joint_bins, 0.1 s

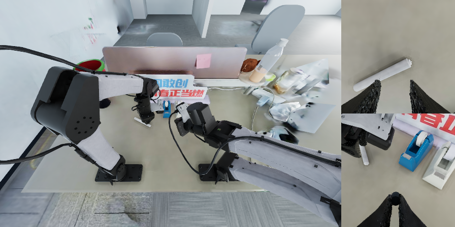R joints 43 54 23 -8 0 7, 216 -33 108, 58 52 -63, 61 -79 -9, 11. L joints -22 99 64 -60 -4 39, 259 137 52, -6 10 -99, -88 -47 0, 39. Camera -61 2 567, 58 0 -81, 0 -100 0

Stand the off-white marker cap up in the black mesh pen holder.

128 128 128 128 128 128 0 126 126 122 135 125 156 108
